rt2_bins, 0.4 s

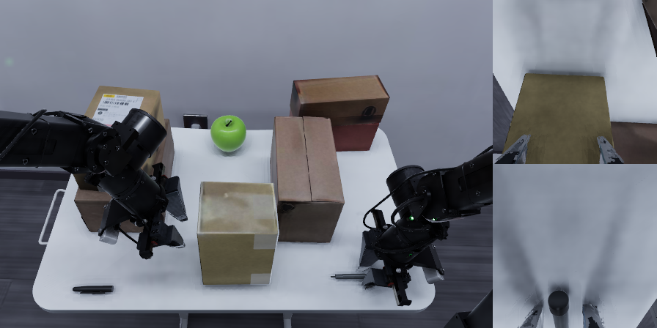R 198 -240 17, -1 27 -96, -100 0 1, 27. L 237 87 105, -1 -44 -90, 100 0 -1, 44. Camera -120 -4 698, 65 -3 -76, -2 -100 2

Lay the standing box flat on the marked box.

0 129 130 146 130 122 128 173 128 128 128 128 128 128 126
